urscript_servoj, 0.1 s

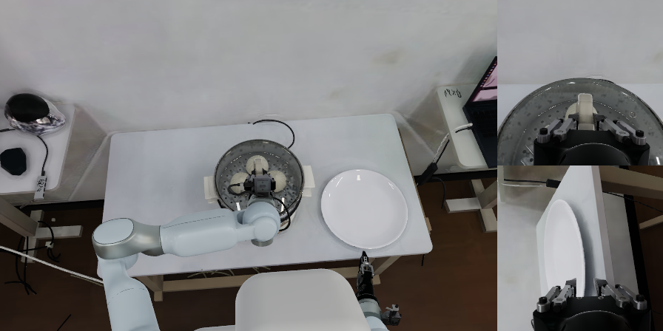R joints -106 62 27 108 124 22 -9, 336 -369 41, 88 -22 -42, -41 10 -91, 29. L joints -8 -68 59 -104 -106 4 -81, 579 -35 265, 79 -4 -61, -5 -100 0, 24. Camera 0 18 1390, 47 -2 -88, -8 -100 -2
servoj([-1.8557, 1.0885, 0.4728, 1.8822, 2.1615, 0.3897, -0.1518]) # right
rq_move(173) # right
servoj([-0.1336, -1.1931, 1.0287, -1.8172, -1.8500, 0.0761, -1.4107]) # left
rq_move(187) # left

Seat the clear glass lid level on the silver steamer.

rq_move(175) # right
servoj([-0.1318, -1.1942, 1.0266, -1.8110, -1.8581, 0.0801, -1.4088]) # left
rq_move(99) # left
